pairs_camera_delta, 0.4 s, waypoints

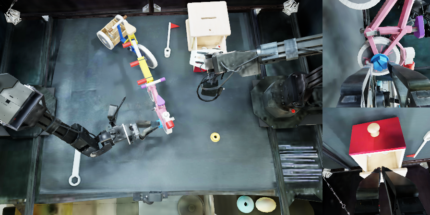R 175 -178 868, 10 -25 96, -99 -16 7, 0. L -15 59 842, 92 -36 16, 6 -27 -96, 23. Camera 914, -1 -30 -95

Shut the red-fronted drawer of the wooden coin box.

R: position x=+5 y=+51 z=+20 rotation rx=-1.9 ry=-2.4 rz=-5.3 | L: position x=+1 y=-2 z=-8 rotation rx=-8.3 ry=+4.2 rz=-0.9 grip=-23
